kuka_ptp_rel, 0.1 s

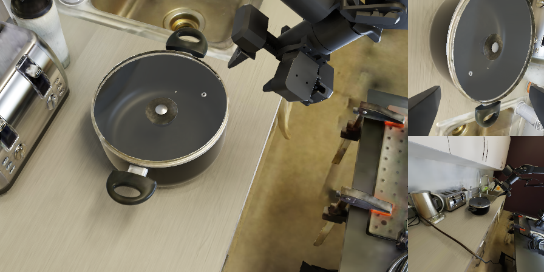R joints 11 94 95 -52 0 -90, 424 81 229, 61 12 -78, 77 14 63, 72. Camera 334 542 830, 17 -47 -86, -94 -34 0

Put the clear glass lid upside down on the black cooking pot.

; hold
